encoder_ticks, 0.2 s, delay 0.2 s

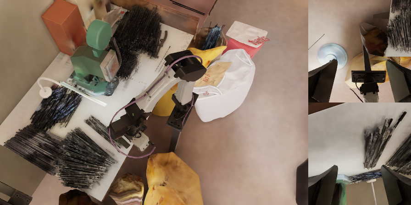R joints 60 89 49 -38 10 -107, 205 -81 58, 26 9 -96, 22 96 15, 77. L joints 12 85 110 -87 6 11, 272 356 321, 47 0 -88, 0 -100 0, 87. Camera -101 194 1121, 19 -39 -90, -89 -45 0
2731,3058,2603,1619,2166,830,77,2184,3015,3300,1054,2113,2169,87

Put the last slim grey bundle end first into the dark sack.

2749,3126,2664,1603,2177,793,78,2184,3015,3300,1054,2113,2169,87
